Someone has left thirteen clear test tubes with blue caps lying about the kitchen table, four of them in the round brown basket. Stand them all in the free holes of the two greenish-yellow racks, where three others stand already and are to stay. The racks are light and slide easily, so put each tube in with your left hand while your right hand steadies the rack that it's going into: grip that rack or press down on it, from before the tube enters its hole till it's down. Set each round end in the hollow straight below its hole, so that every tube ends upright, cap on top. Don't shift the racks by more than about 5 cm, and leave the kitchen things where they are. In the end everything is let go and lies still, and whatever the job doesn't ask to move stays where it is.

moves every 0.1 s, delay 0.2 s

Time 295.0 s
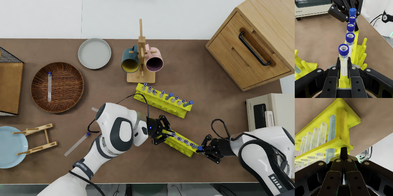C581 R564700218438575477534500406000e609585133 L535693239581554475471500404015e429594168

R502512494 L497508500
R502512494 L497508500
R502512494 L497508500
R502512494 L497508500
R502512494 L497507500
R502512494 L496507499
R502512494 L496507499
R502512494 L496507499
R502512494 L496507499
R502512494 L496507499
R502512494 L496505499
R502512494 L495503499
R502512494 L495503499
R502512494 L495503499
R502512494 L495502499501499502514
R502512494 L495502499501499502508
R502512494 L492499500501499502508
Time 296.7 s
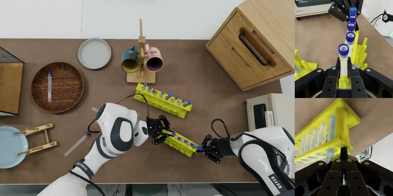C581 R564700218438575477534500406000e609585133 L535693239581554475471500404015e429595169

R502512494 L489494500
R502512494 L487485501
R502512494 L483479503
R502512494 L479478503
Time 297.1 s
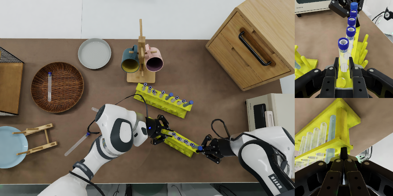C581 R564700218438575477534500406000e609585133 L533695240580556477473500404023e428594168

R502512494 L476479502
R502512494 L467483503498502501500
R502512494 L458487506498502501500
R502512494 L465489503498502501500
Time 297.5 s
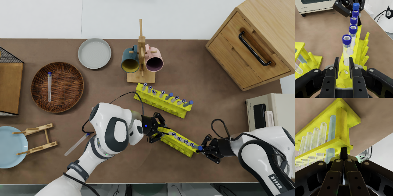C581 R564700218438575477534500406000e609585133 L528692243580557480474502403023e427593166

R502512494 L463493504498502505500
R502512494 L462497504499501509500
R502512494 L467496503499501508500
R502512494 L464499505499500511500
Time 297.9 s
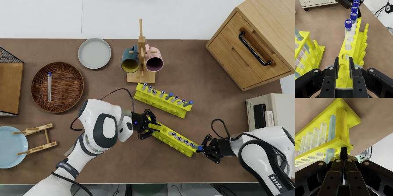C581 R564700218438575477534500406000e609585133 L517693247577561481474502403023e425592165

R502512494 L461502506499499513500
R502512494 L466502505499499512500
R502512494 L464504507499498513500
R502512494 L461507509500498514500
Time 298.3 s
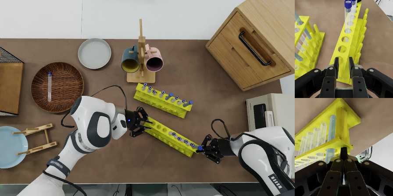C581 R564700218438575477534500406000e609585133 L506696249570569482474501403023e423592164

R502512494 L466506508500498512500
R502512494 L464508509500498513505
R502512494 L461510510501498514505
R502512494 L467508508500499513505
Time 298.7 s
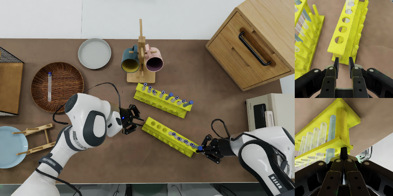C581 R564700218438575477534500406000e609585133 L497700253561578484475500403023e423591164

R502512494 L464509508501499513500
R502512494 L462511509501499515500
R502512494 L469508507500499512500
R502512494 L468509508501499513506
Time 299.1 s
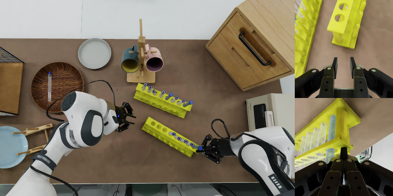C581 R564700218438575477534500406000e609585133 L486705256550585486474499403028e422591164

R502512494 L465511509501500514506
R502512494 L462514509502501516506
R502512494 L461515509502501517500
R502512494 L464514509503501517500
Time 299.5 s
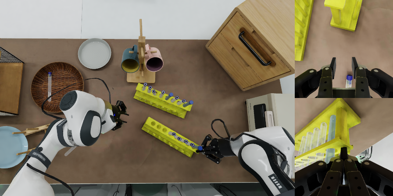C581 R564700218438575477534500406000e609585133 L477709258538592488473499404034e422591164

R502512494 L466514508503502518500
R502512494 L477509505502501513500
R502512494 L480507504502501513500
R502512494 L481506503503502512500
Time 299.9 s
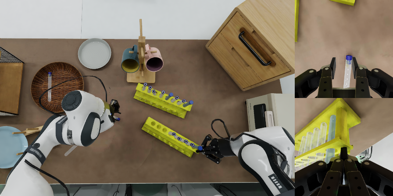C581 R564700218438575477534500406000e609585133 L467713260522597492469499405034e422592165

R502512494 L483505503502501511500
R502512494 L483505502503501511500
R502512494 L483504502503501511500
R502512494 L484503501503501511500
